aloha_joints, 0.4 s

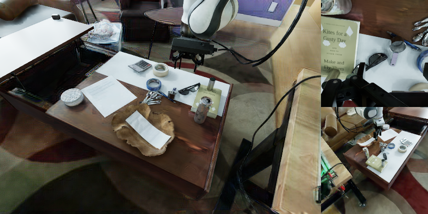R joints -7 48 0 -111 0 159 61, 583 -65 229, -2 0 -100, 93 38 -2, 88. Camera 331 504 673, 36 -54 -76, -81 -59 4
[-0.114, 0.838, 0.007, -1.941, -0.004, 2.780, 1.071, 1.00]

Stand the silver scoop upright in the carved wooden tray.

[-0.105, 1.054, 0.000, -1.709, 0.024, 2.779, 1.115, 1.00]
